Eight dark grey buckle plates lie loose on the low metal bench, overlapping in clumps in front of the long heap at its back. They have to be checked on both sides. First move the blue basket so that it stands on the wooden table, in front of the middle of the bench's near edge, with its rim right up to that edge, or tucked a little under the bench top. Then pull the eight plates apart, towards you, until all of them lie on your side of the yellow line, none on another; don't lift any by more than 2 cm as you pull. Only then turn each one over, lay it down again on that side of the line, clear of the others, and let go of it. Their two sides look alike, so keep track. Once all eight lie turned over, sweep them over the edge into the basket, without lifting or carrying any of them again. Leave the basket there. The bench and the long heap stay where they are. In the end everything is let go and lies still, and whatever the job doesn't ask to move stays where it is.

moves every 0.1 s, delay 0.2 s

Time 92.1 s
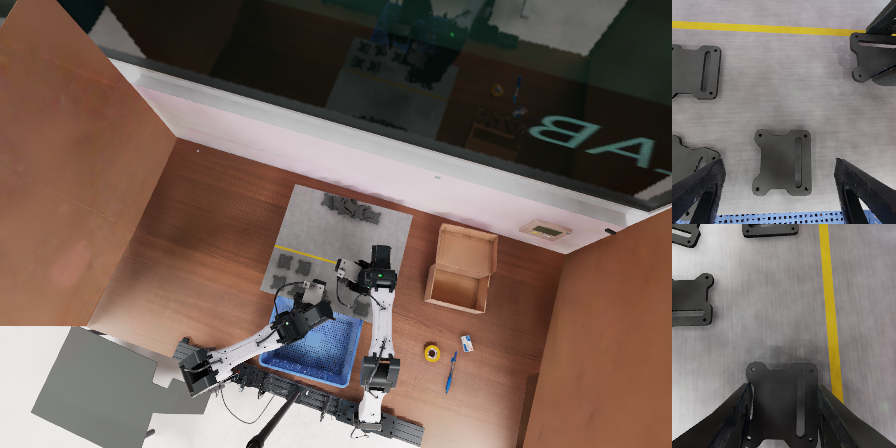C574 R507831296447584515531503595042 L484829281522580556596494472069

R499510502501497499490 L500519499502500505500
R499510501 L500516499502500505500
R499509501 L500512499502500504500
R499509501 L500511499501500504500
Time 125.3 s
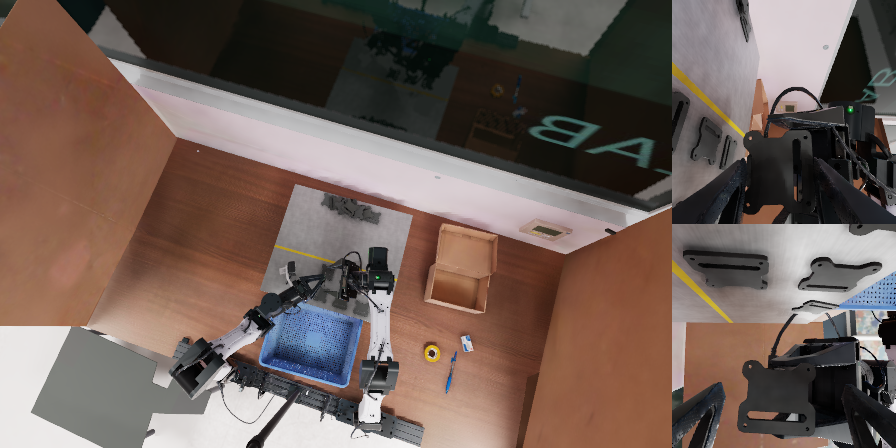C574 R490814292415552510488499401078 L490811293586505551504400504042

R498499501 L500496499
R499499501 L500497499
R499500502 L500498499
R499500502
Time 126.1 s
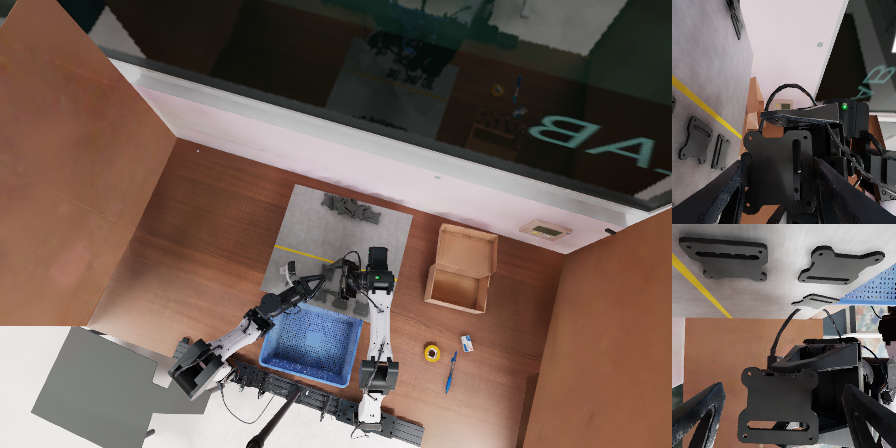C574 R490812292414551510488499401078 L490810293586504551503400502042

R500503501
hold
hold
hold
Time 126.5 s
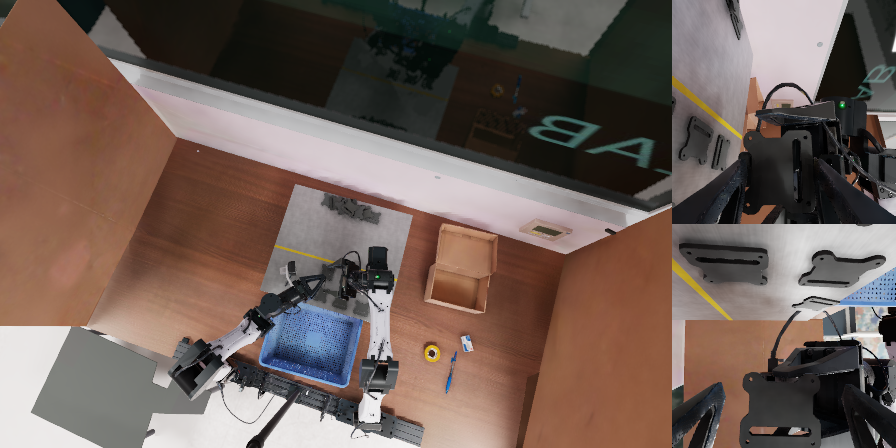C574 R490813292414551509488498401078 L490810293586504551503400502042

hold
R500500500500501500460
R500500500500501500460
R500500499500500500460
R500500498500500501460
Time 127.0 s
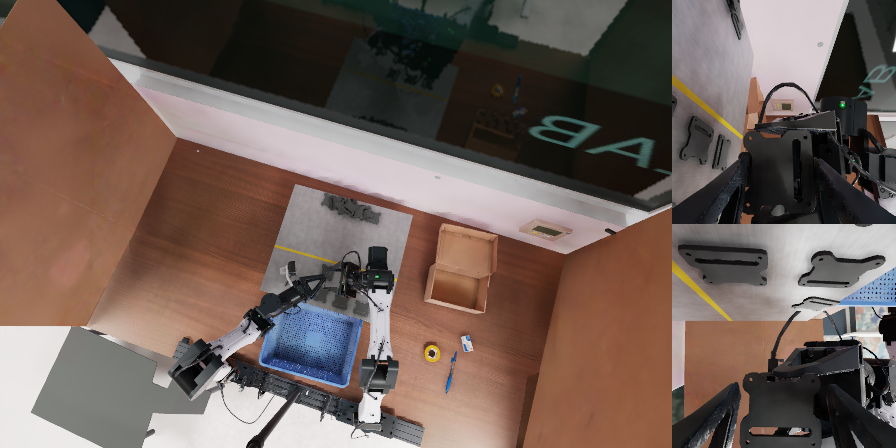C574 R490813292414551510488498401049 L490810293586504551504400502042

R500500498500500500460
R500500498500500500460
hold
hold
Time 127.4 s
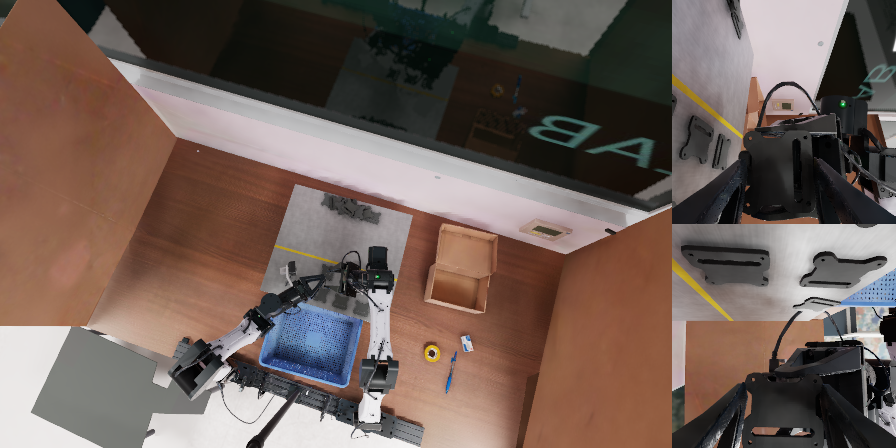C574 R490814292414551510488498401049 L490810293586505551504400502042

R505500497 L496500501500500500529
R511500497 L493499501500500499529
R513499497503497495490 L485498510501498504524
R512498500508493491490 L478499517503496509500
R506496507518486480490 L471498533507492520500
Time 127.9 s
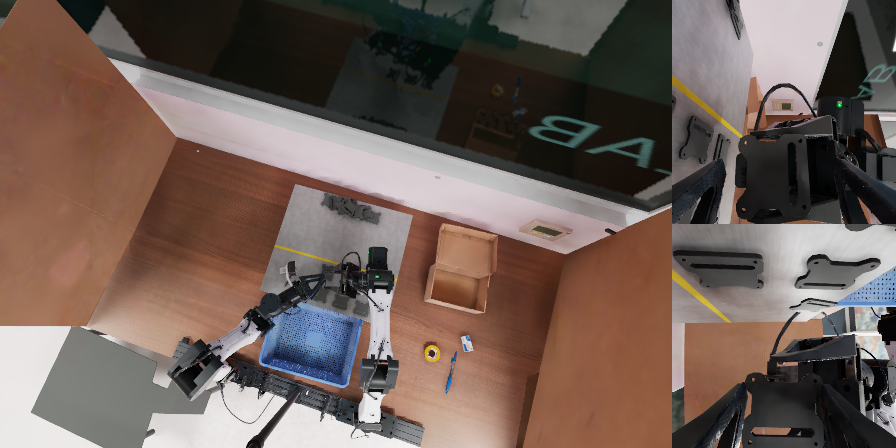C574 R490814290414551507489494401049 L490810293586505551505400503069

R498499512524480471490 L471492543511491528500
R492504515530473462490 L463488548515492537500
R487509516533468456490 L454486550517494544500
R490516521537465451490 L439488544517498550500
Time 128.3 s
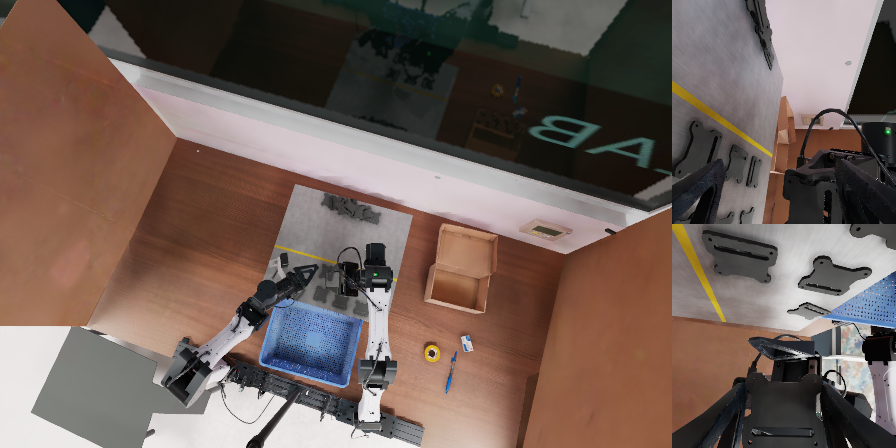C574 R488810291426567505506514401049 L481812303577530557534406505069

R496521526540464447490 L431489537516502554500
R499527529539464444490 L424494523511509555500
R501528532538465443490 L420499512506514556500
R503532529531468443490 L422507499501518552500
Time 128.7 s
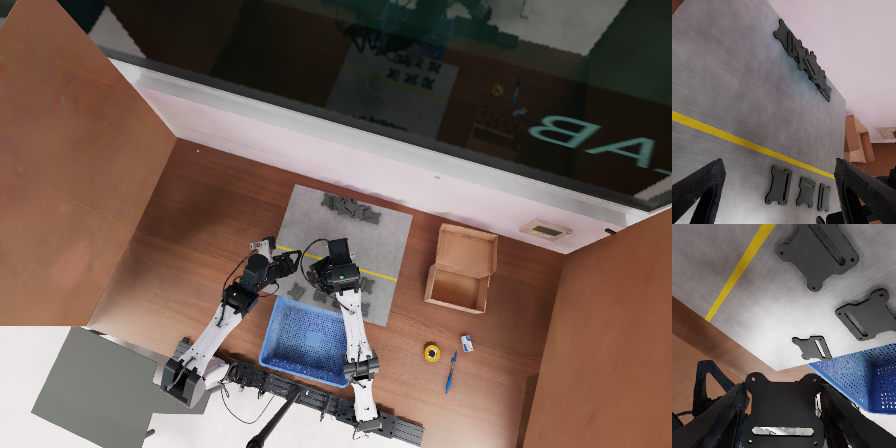C574 R478813296458589515553538424049 L460809312551563558578437500069

R505528524526472444490 L426512491496521548500
R506519522525477450490 L436516485493521540500
R507519519522481455490 L444514484492520533500
R513515511515488465490 L462512490494515523500
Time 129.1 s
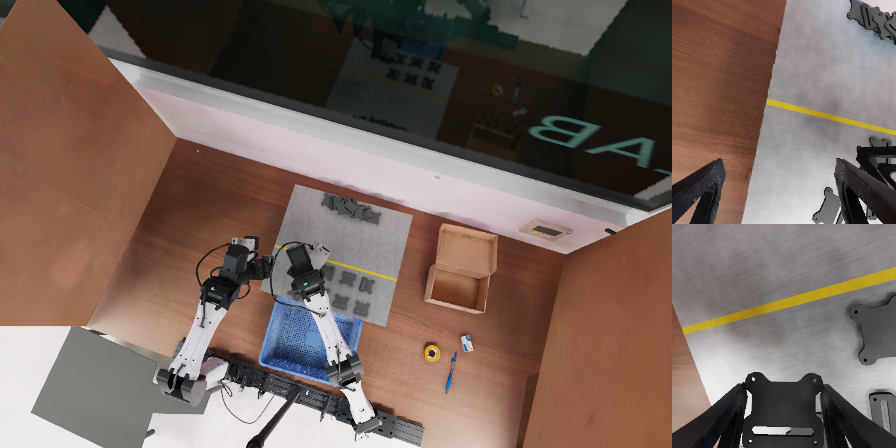C574 R469827304496592538590519462049 L434810305522587545597484484069

R516503509512493475490 L476509496496510515500
R517495509510497484490 L486508501498506508500
R517495506507499489490 L490508503498502505500
R516498504504500492490 L492508503498500503500
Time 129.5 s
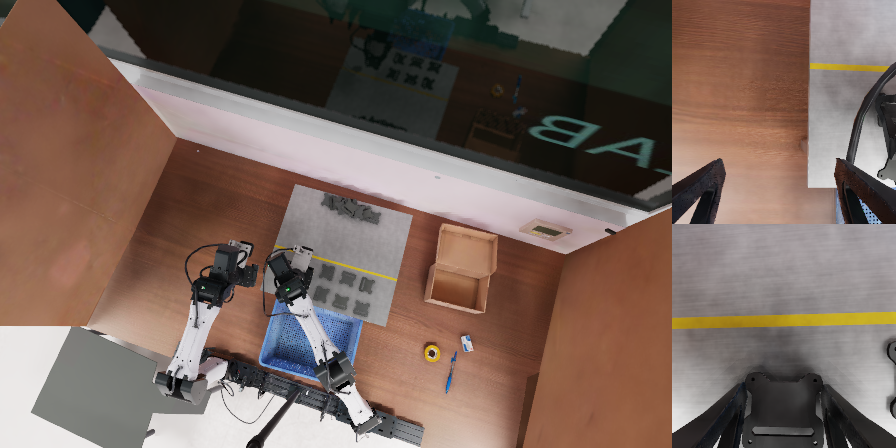C574 R469834306510587548596504473049 L428810302514590540596497472069

R514501503503501494490 L493508503497499502500
R512501503502501495490 L493508503497498502500
R511501502501501495490 L493508503497498502500
R511501502501501495490 L495508502497498501500
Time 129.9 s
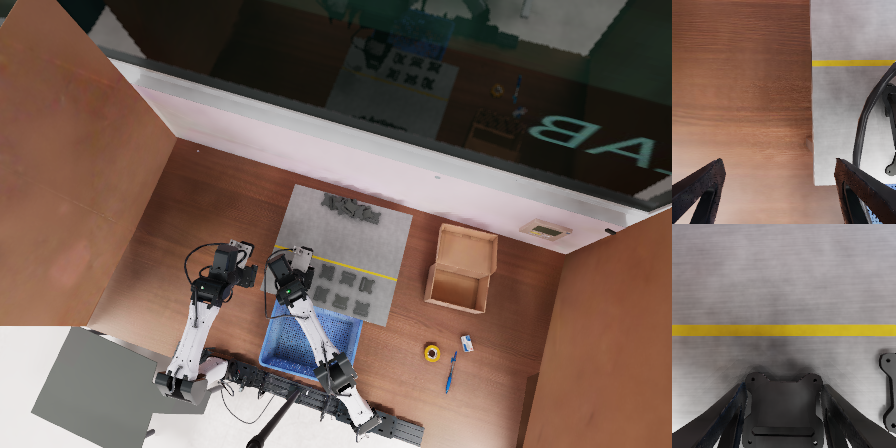C574 R470834306511586550596503473049 L427810302513591540596499472069

R511501502501501495490 L496506501
R511501502500501495490 L498503500
R511501502500501495490 L499502500
R509501501500501496490
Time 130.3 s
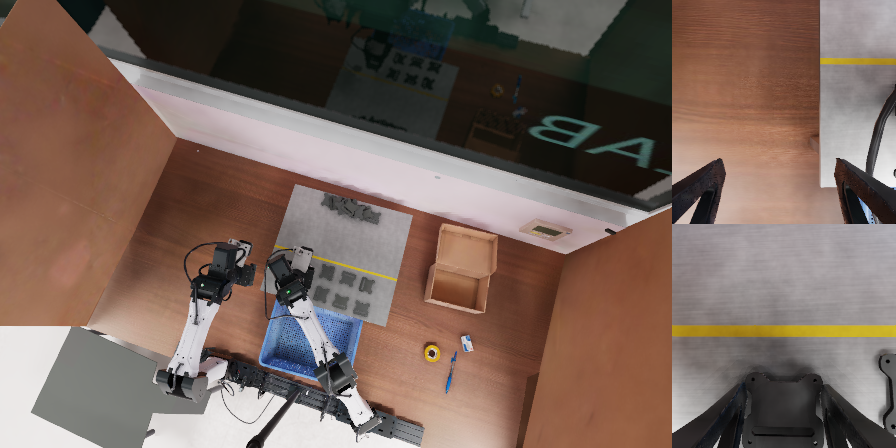C574 R470834306512586550596502474049 L426812303512591539596499473069

R507500501500501497490
R505500501
R503500501
R503500501
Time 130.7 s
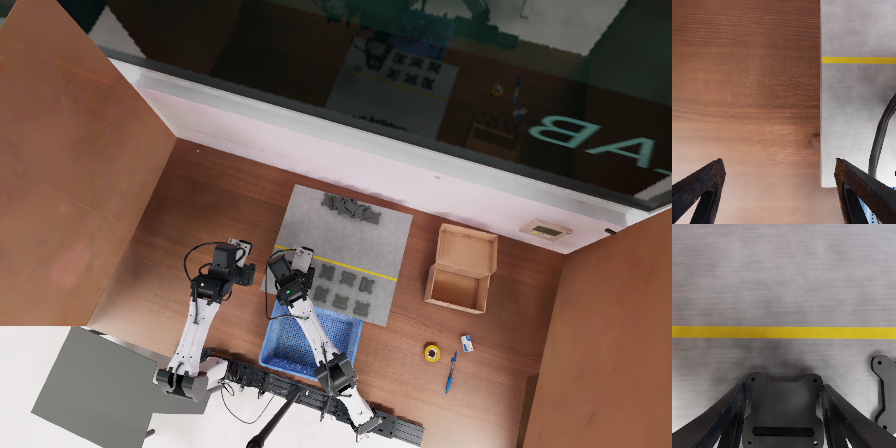C574 R471834306514585551596500473049 L426812303512592539596499473069

R503500501
R502500501
R502482501500501499517
R502465501500501500517
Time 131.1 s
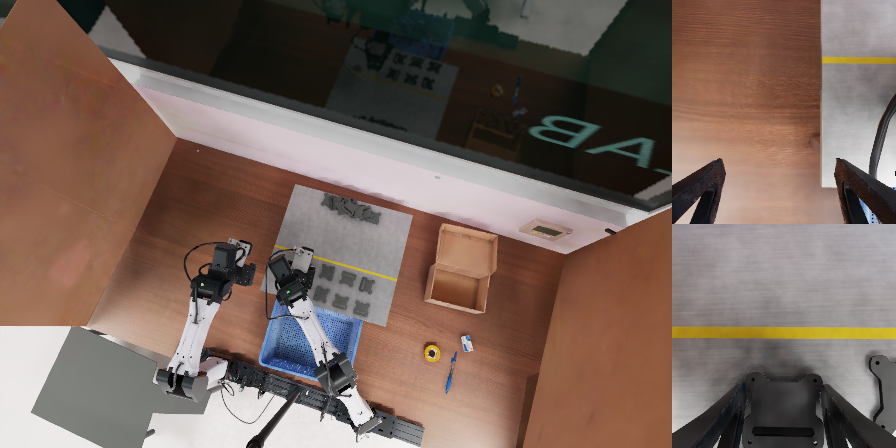C574 R471834306515585551596499473049 L426812303512592539596499473069

R498451507504500502514 L505500498501501500500
R495447511506500503500 L509501496501502500500
R505463507503500503500 L525504488503506498500
R515479505501499503500 L540508481506510497500
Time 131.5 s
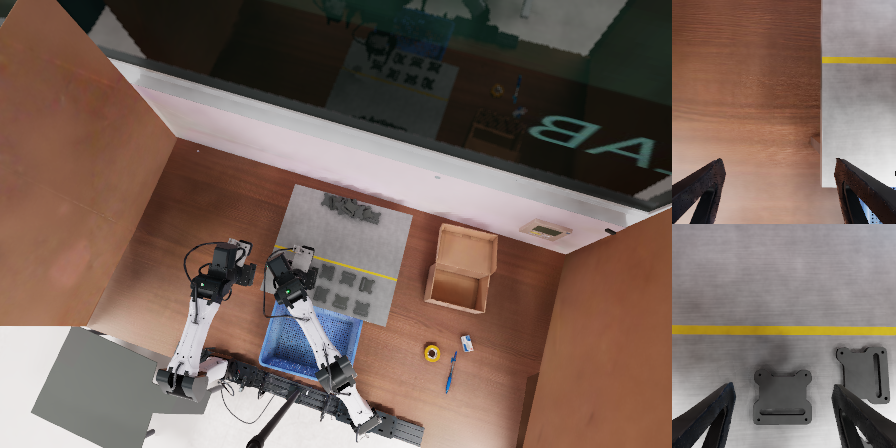C574 R473821305517586548596496473064 L426812303512592539596499473069

R534488497498498502506 L554515471508514495500
R546484489496497503506 L559519466509515494500
R554474478498495504500 L561524464508515494500
R557465472500493506500 L560527464507514495500
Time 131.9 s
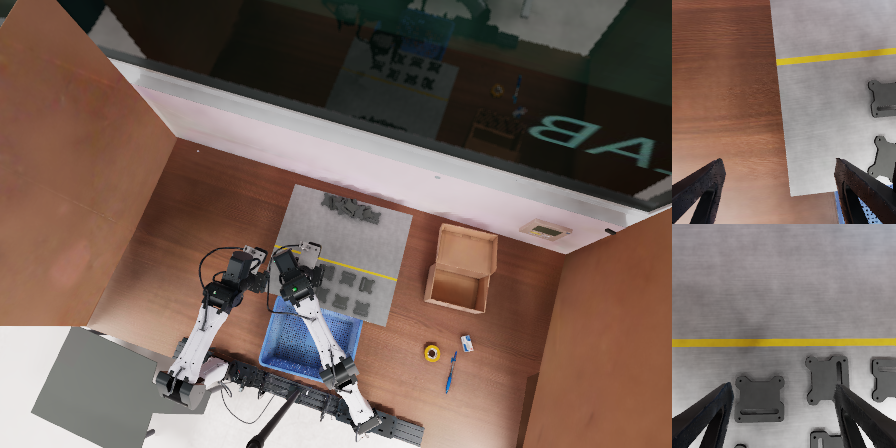C574 R484821304520588543596491472069 L442816297522587544590498457069

R556469462500492507500 L551528468506511496500
R553477458499491507500 L543527472506509496500
R544488455499490507500 L525525480504505498500
R537493455499490507500 L512525486502502499500
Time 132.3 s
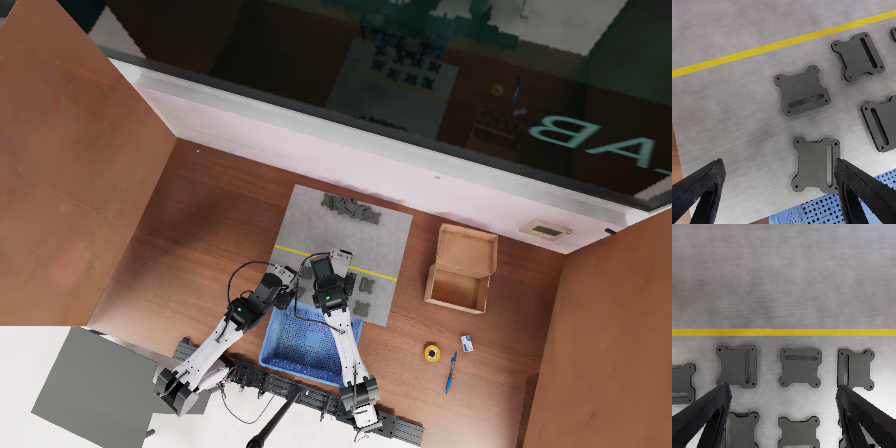C574 R511813291517590539596493474069 L464826287536581546581497441069

R525496460500490506500 L503522492
R518496466502490506500 L501521493
R506496479503492506500 L500519494
R499495489503493505500 L500519493
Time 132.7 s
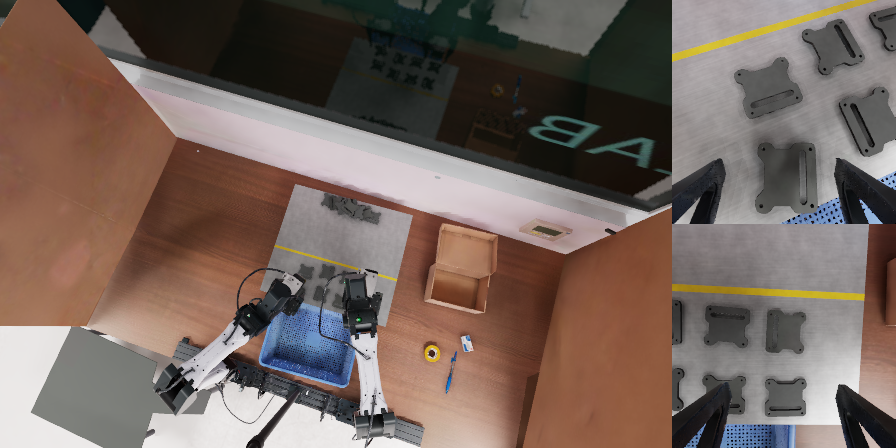C574 R522814278513592537597495478069 L466830286538580547580498440069

R493494498504495505500 L500516493
R492494501504496504500 L500512493
R493492501504497504500 L501509494
R493491502505498504500 L501508494
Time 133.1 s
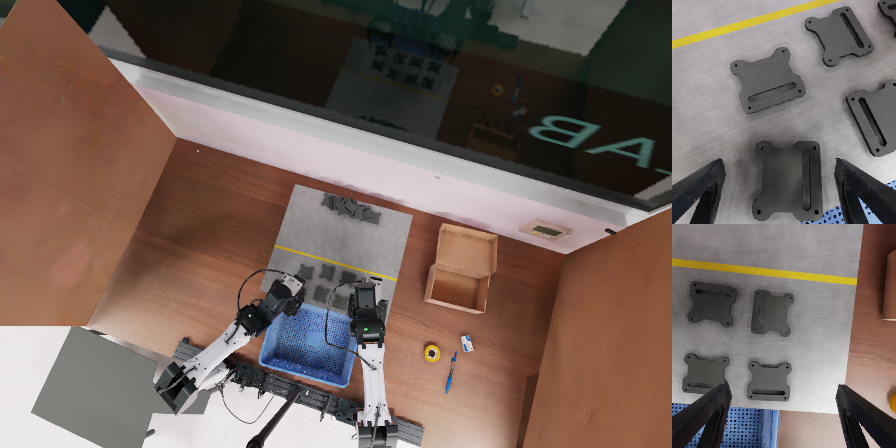C574 R524815275511593536598496482069 L465833286537580547580498440069

R493491502505498504500 L501508494
R494492501504499503500 L501508494
R496496500502499502500 L501507495
R498499501 L501504498
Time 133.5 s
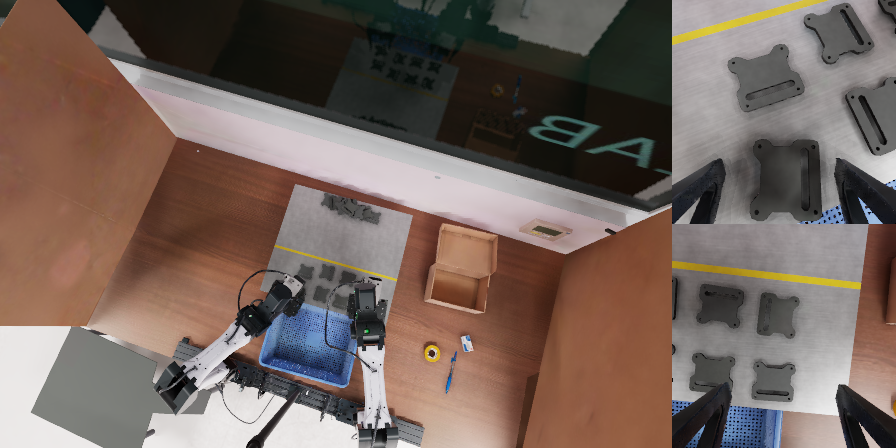C574 R523813275508592539599498484069 L466834285537580547580498440069

L500502499
hold
hold
L500502499
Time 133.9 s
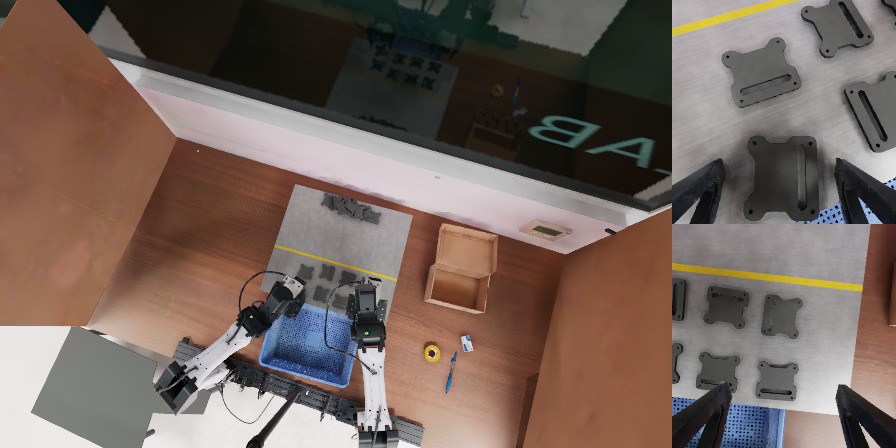C574 R522813275507591540599499484069 L466834285537580547580498440069

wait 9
R495498502498504506500 L500501499500500500460
R491496503497507511500 L499501499500500501460
R485492508495513520500 L499487499499500501460
R480489512493518526500 L497472500500500501462
R475488514490524533509 L501460503500499497462
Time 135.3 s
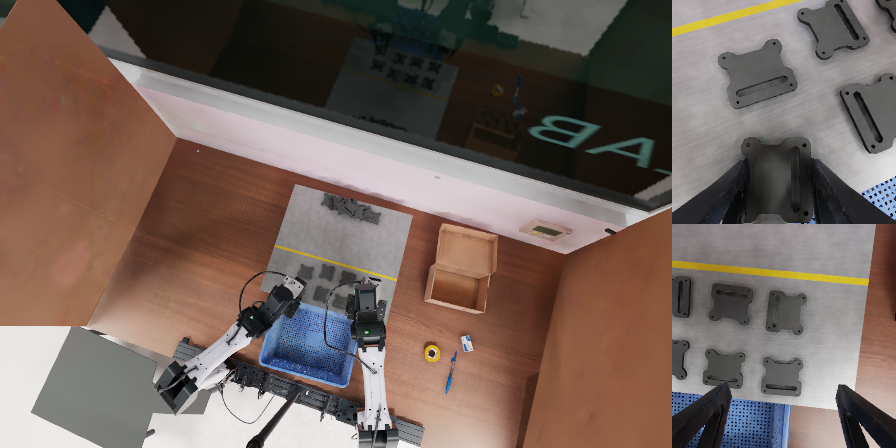C574 R521812275502593537598506480069 L466834284538580547580497440039

R471488515487528537509 L507450507501498492462
R468489516483532540500 L517443512500495479490
R465491516480534543500 L523442514497492470490
R465495516476536544500 L525445514491488460490
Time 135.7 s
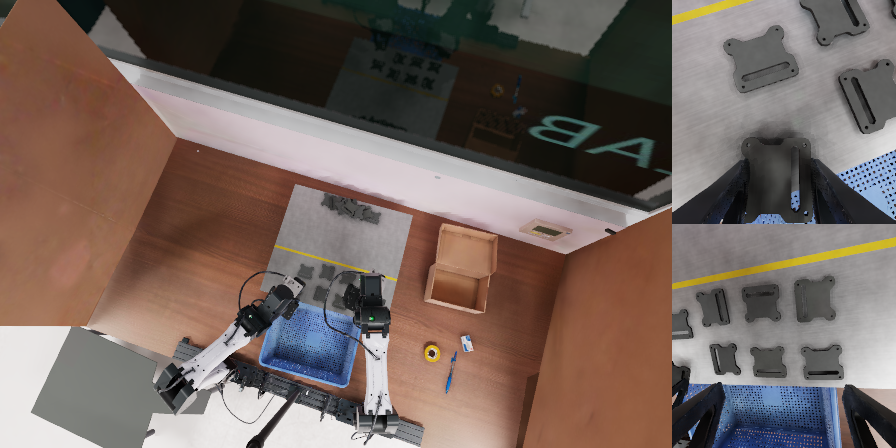C574 R514808278480595526584530454078 L466829283536583542581495441038

R466497515472537545500 L530443514488486452490
R469501516469536544500 L533445512484485446490
R471503516467535543500 L531455505479485444490
R475504516466532540500 L528472500474486446490
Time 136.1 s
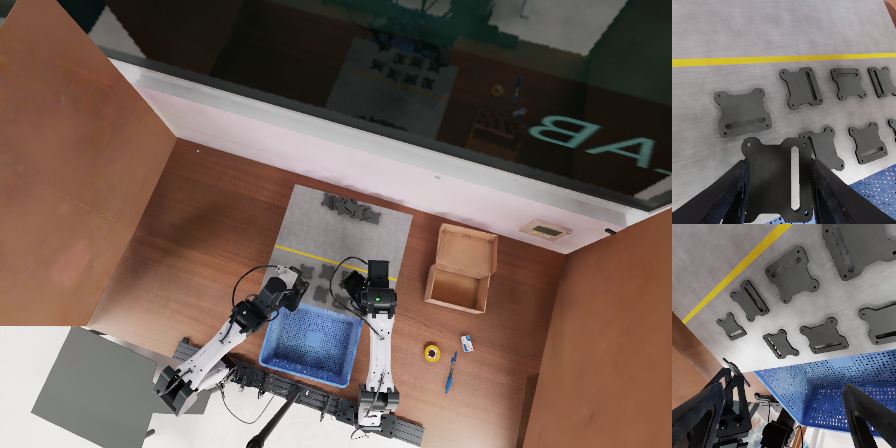C574 R505809283449585515546541421078 L475817289562565544578456455038

R478504516465530538500 L526481499471487446490
R483505516468526534500 L523487501471488450490
R487505515471522531500 L522497501470489455490
R490504510476516524500 L519502501472492463490
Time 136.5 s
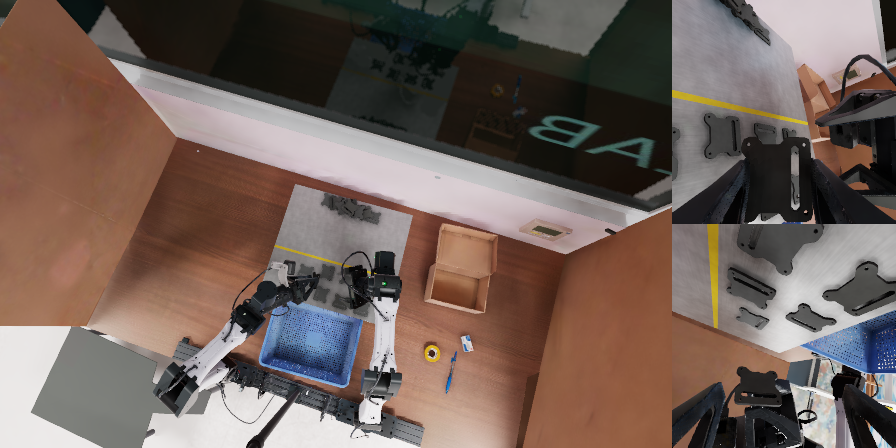C574 R499812288426566510506521403078 L484809292584526547541413474038

R492505507480512519500 L515500502476492469490
R493504504486507512500 L507496506483493480490
R494504502490505508500 L502494506489495488490
R488505503493503505500 L500489506496496493490
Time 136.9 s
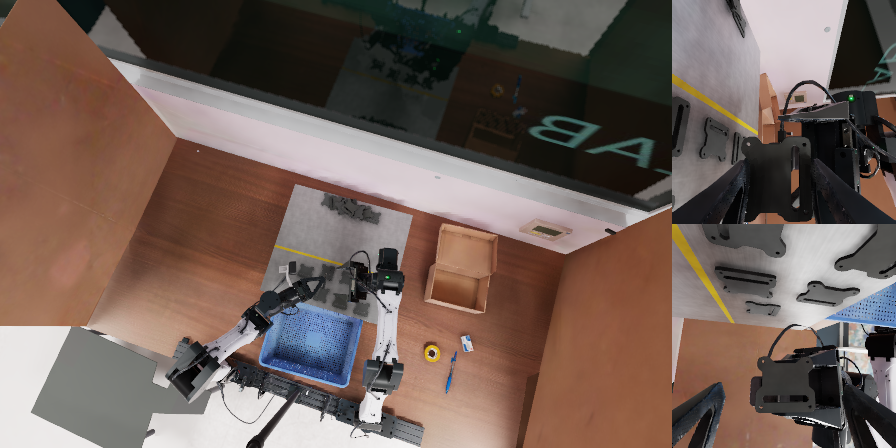C574 R497812290416554510491504400078 L491813292587509548511401499038

R481505503494502504500 L500487504500498495490
R477502501494501504500 L500487503502498497490
R473499499493500503500 L501487503502499497490
R479497497494500503500 L501488502503499498490
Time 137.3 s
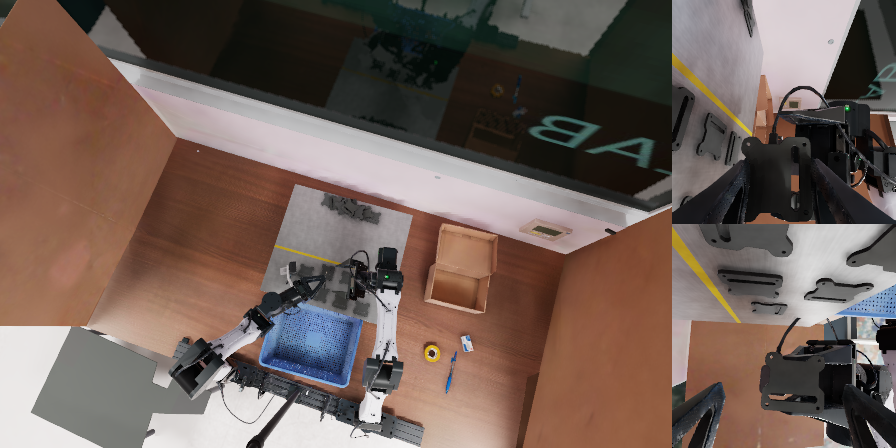C574 R495814292415552512488502401078 L490813292586508550507400505038

R487496497496501503500 L501488502503500498490
R493496497497501502500 L501489501503500498490
R494495496497500502500 L501489501503500498490
R494493496 L501490501
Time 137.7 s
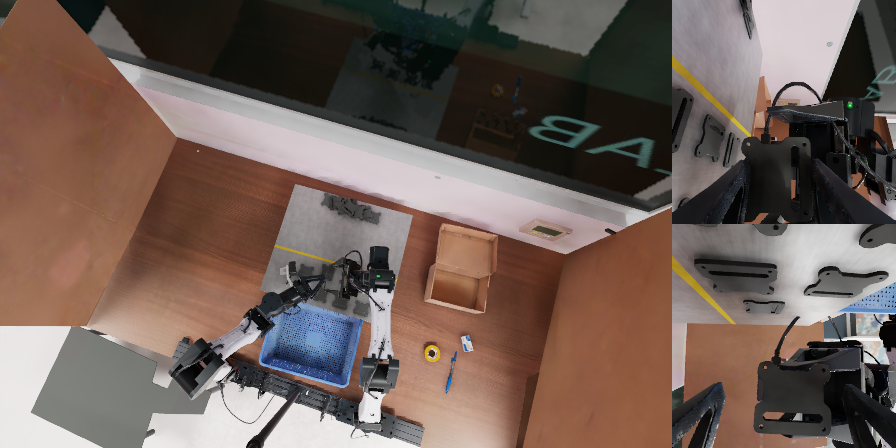C574 R491815293415552510488499401078 L490813293586507550506400505038

R494493497 L501491501
R495493498 L501492501
R496494498 L501493501
R498494500 L500495500
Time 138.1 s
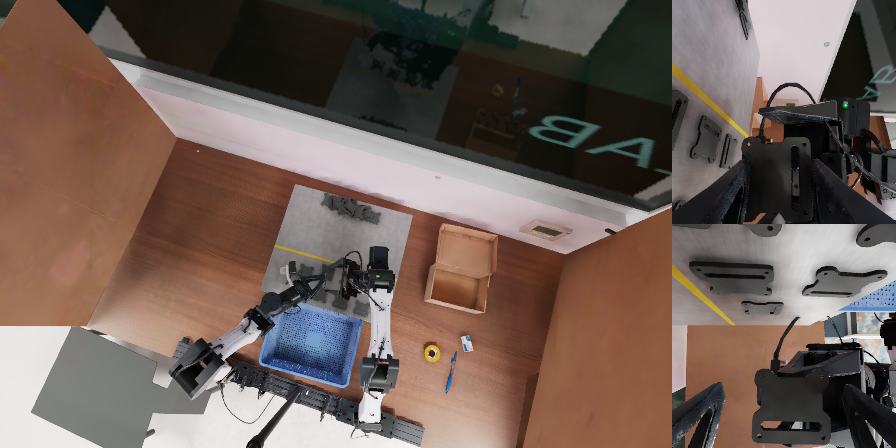C574 R490815292414551509488497401078 L490811293586506550505400504038

R499495501 L500496500
R500495501 L500497500
R500497500
hold
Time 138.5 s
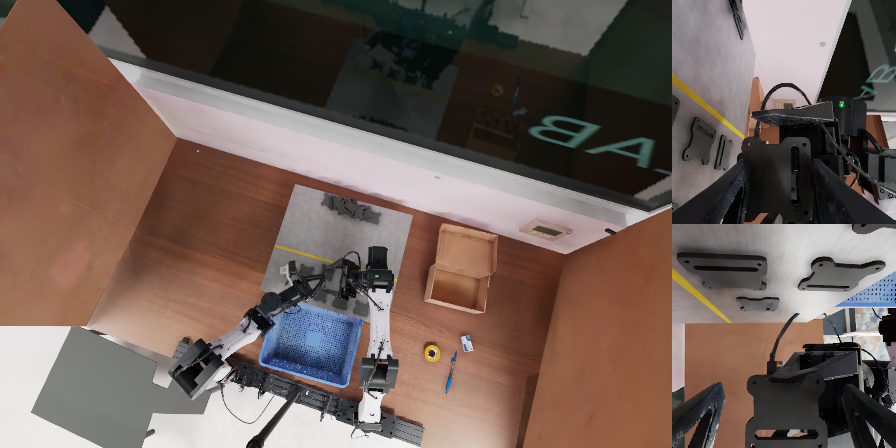C574 R490814292414550509488497401078 L491810293586505550504400502038

hold
hold
hold
hold
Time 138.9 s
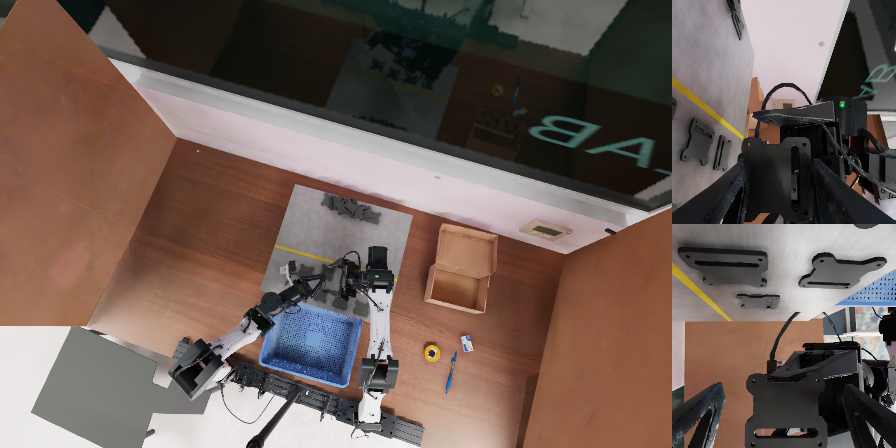C574 R490813292414550509488497401078 L491810293586505550504400502038

hold
R500500500500500500460
R500500500500501500460
R500500500500501500460
R500501500500500500460
R500503500499500500460 L500503500
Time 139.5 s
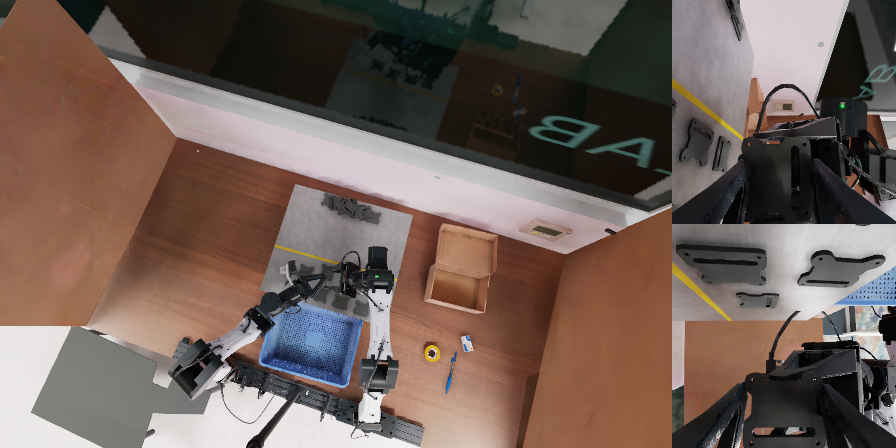C574 R490813292414550509488498401049 L491809293586504551504400502038

R500503500499500500460 L500503500
R500503500 L500503500
R500503500 L499503500
R506503499 L496503500499500501532
R511504498 L493503501499500501532
R511503497503497495490 L485502509500498505527
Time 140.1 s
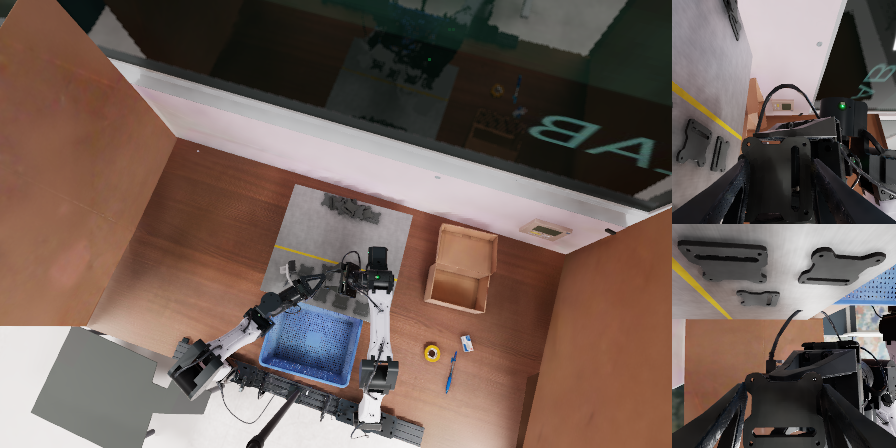C574 R490813291414550509488497401049 L490809293586504551504400501055

R509502497507493490490 L477501516502496510500
R500501499514486480490 L471497531507493520500
R489503499519480471490 L470489541512492528500
R481510499524472462490 L463483546516493537500
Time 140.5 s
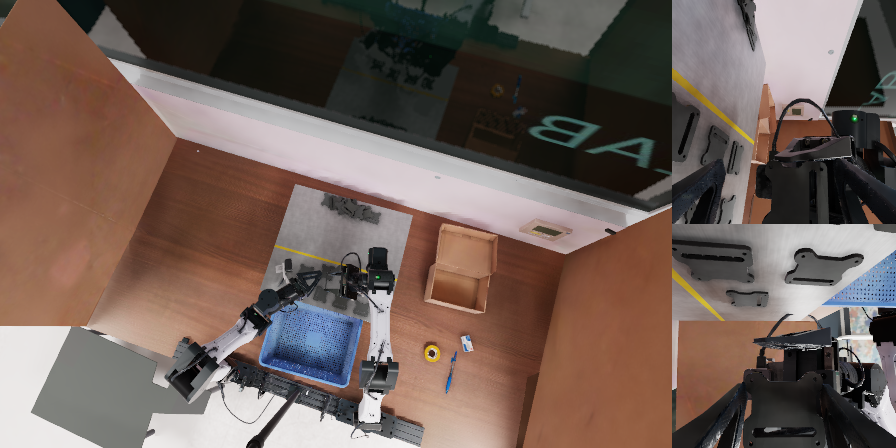C574 R490809289419558507495505400049 L484813299581520555520402506069

R478518499526467455490 L454482548518494544500
R484526504530464450490 L440484541518499550500
R490533508532463446490 L430486535516504555500
R494539511532463444490 L423492520511510556500
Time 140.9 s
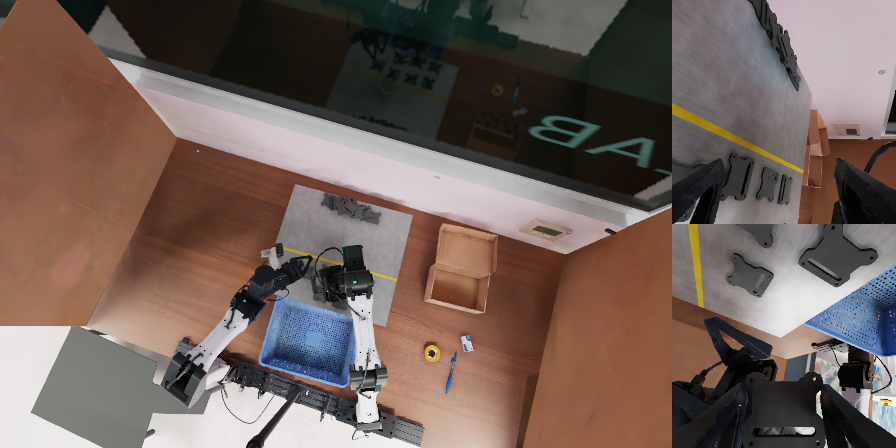C574 R479807286441580504530527408049 L471811310565548559557418504069

R497540515534463443490 L421496510507515556500
R500541513532467445490 L423505497501520552500
R504534509531470446490 L426510488496522548500
R507524508528475453490 L437511483494522540500
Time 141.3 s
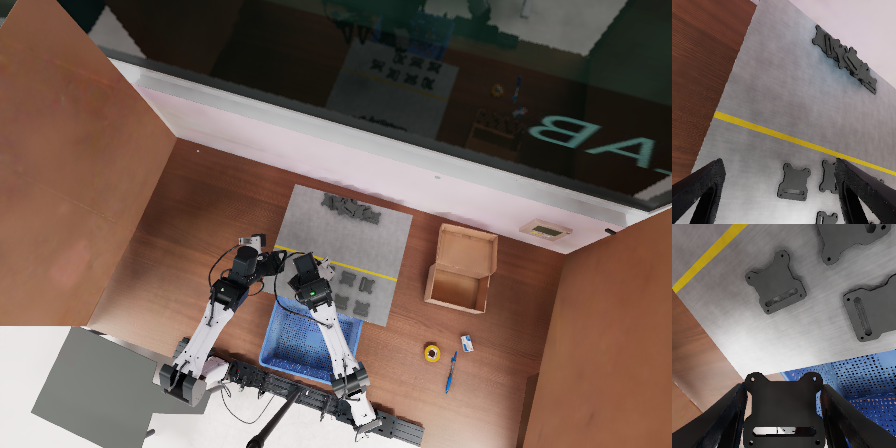C574 R467821287484596524579527445049 L443809309532580551594466493069

R508518507525480457490 L446510481493521533500
R513515506518487467490 L464508488495516522500
R516513506513493475490 L477506495497511514500
R518509506508497483490 L487503500499506508500
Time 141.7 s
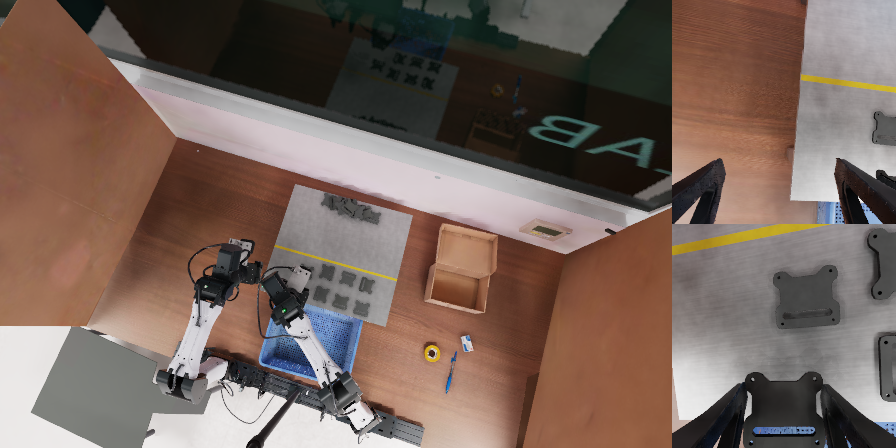C574 R463829287505590544595510469049 L429811303516590540597493478069

R517506505506499488490 L491504501498502505500
R513505504504500492490 L492504501498500503500
R510505503504500494490 L493504501498499502500
R509503503503500494490 L493505500498499502500
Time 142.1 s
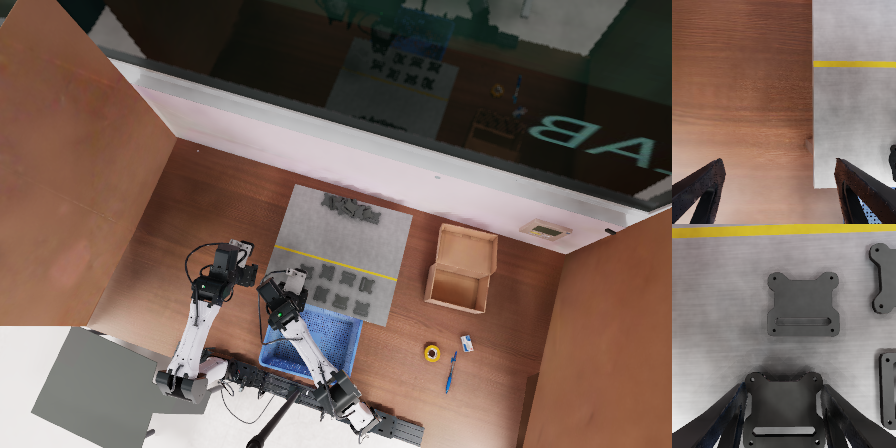C574 R465834288512587548596502472049 L427811303514591540596498472069

R509502502502500494490 L493505500498499502500
R509502501502501494490 L495505500498499502500
R509502501502501494490 L497504500
R509502501501501495490 L499503500
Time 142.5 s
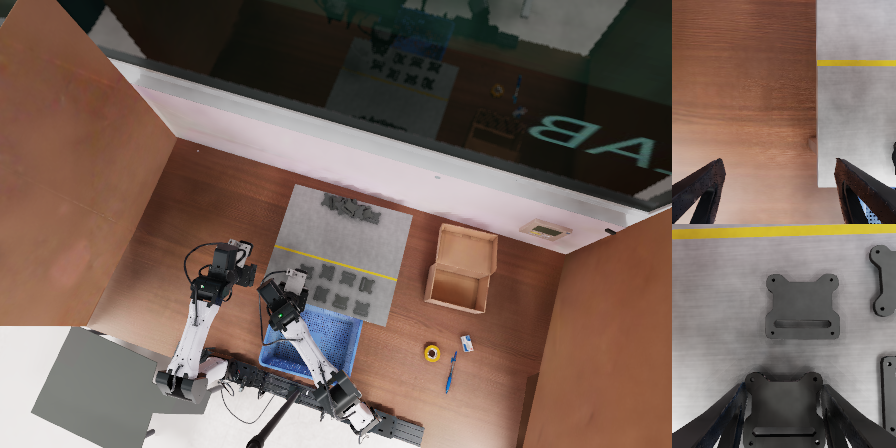C574 R465834288512586549596503472049 L426811303512591540596499473069

R509502501501501495490
R507501501501500496490
R506501501501500497490
R504501501
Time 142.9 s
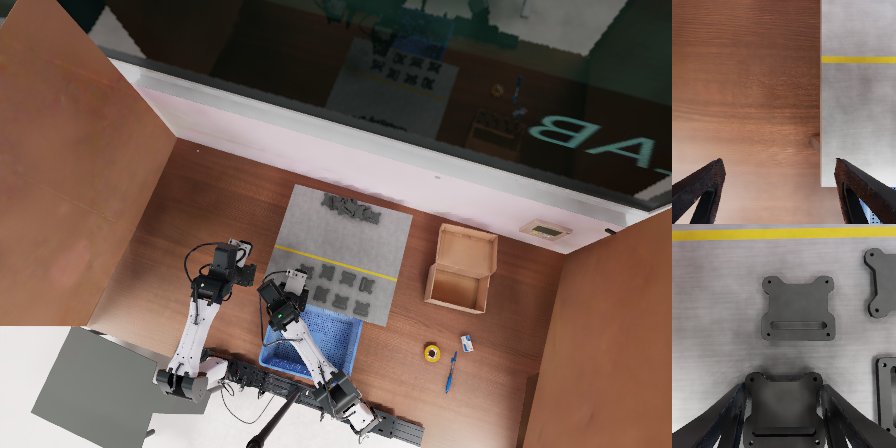C574 R467834289515585550596500472049 L426812303511591539596500473069

R502501501
hold
hold
hold
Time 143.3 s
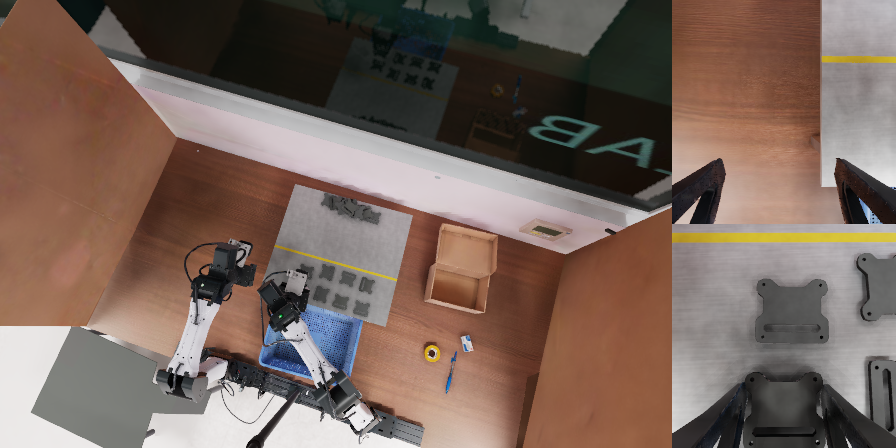C574 R467834289516585551596499472049 L426812303511591539596500473069

R500489500499500500517
R500477500499500500517
R498466502501500501514 L504500501
R494459507504500503500 L509500502
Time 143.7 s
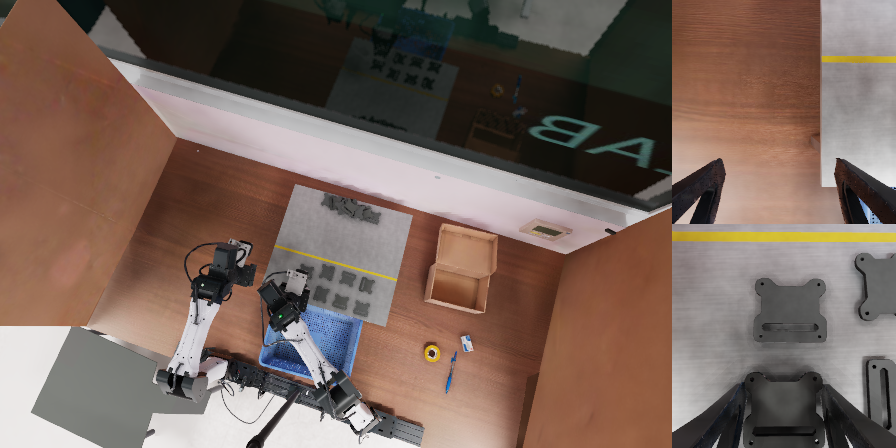C574 R469831287518586548596495473064 L426812303511591539596500473069

R504470510502498503500 L526503504500502499460
R515481514502496503500 L542505506501504499460
R534490518499493502465 L559512508502506498480
R549491521498490503465 L566516511503505498500
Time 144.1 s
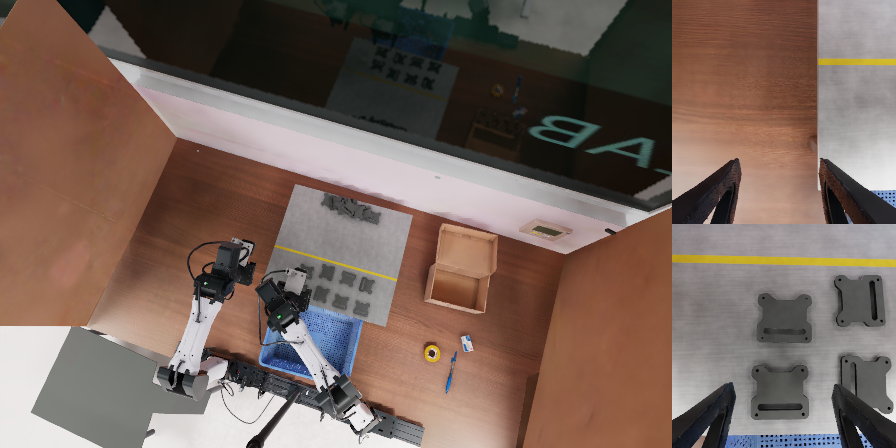C574 R471825290516585550597496475055 L434814304513592538595500469030

R560493522496487502484 L570520510503505498500
R562495522495483502500 L571522510502504499500
R558497521495481502500 L566521510502504499500
R555497521495479503500 L562520510503503498500
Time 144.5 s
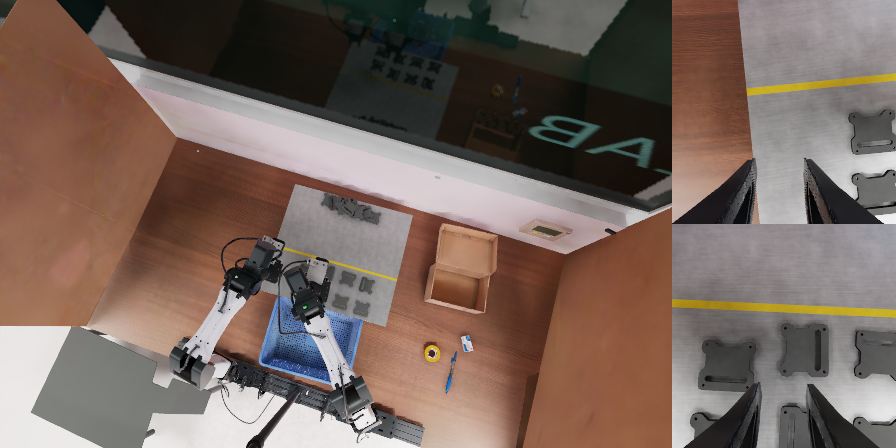C574 R490823297513586549598497479030 L454820307517591538592500461030

R544499518496480503500 L547520507503502498500
R535500518498481504500 L535520504
R515506515499485504500 L519519502
R502515512500489504500 L511518500
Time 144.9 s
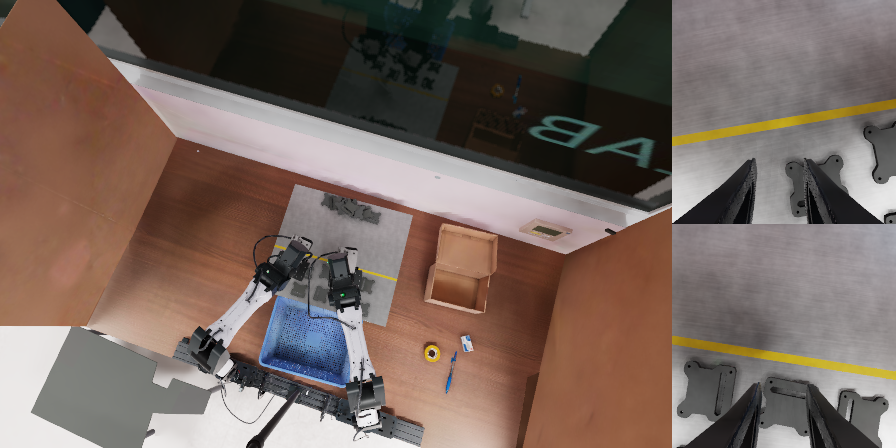C574 R511824303507589545600496492030 L471828310519590539590500457030

R494523509499492504500 L505518497
R493531504497495504500 L502522493
R495531501496497503500 L501521491498501502500
R497529501496498503500 L502518492
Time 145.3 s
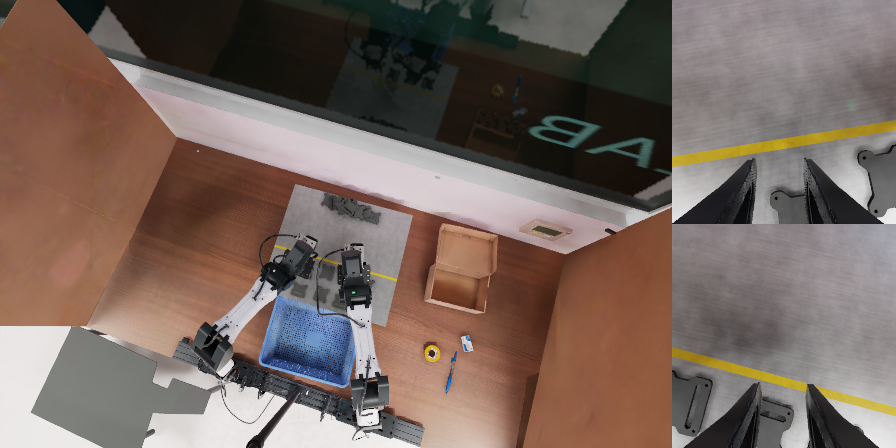C574 R513826305503588548600497500030 L473830312520588542591499458030

R497524501497498503500 L502515492
R497521502497499503500 L502514492
R497517501497499504500 L502513492
R497514502497499504500 L502513492
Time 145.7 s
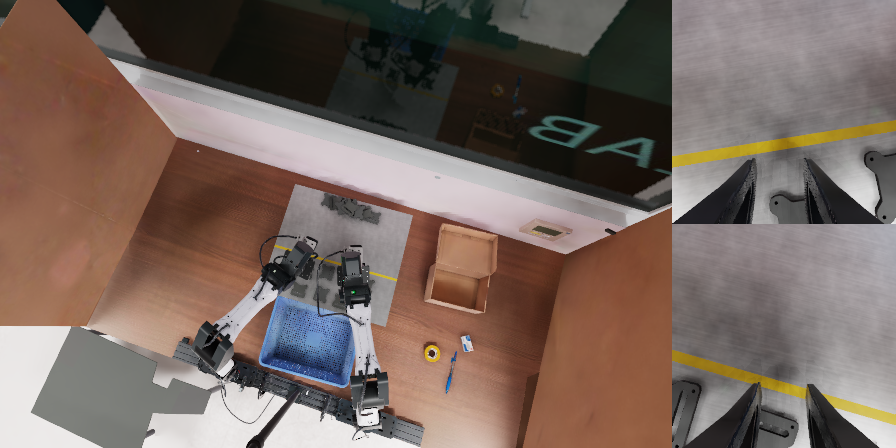C574 R513831305503588547600496501030 L473832312520588542591499458030

R497513502497499504500 L502513492
R498512502497499503500 L502510494
R498512502497500503500 L501506497
R498512502497500503500 L500502499
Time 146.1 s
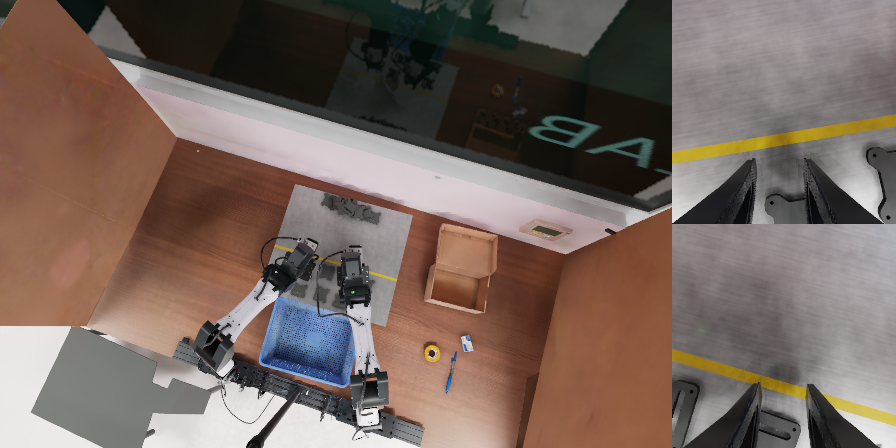C574 R512831305502588547600497502030 L473834311520589541590500457030

R498510502498500503500 L500502499
R499504502 L500502498
R499502502 L500502498
R499503501 L500502498
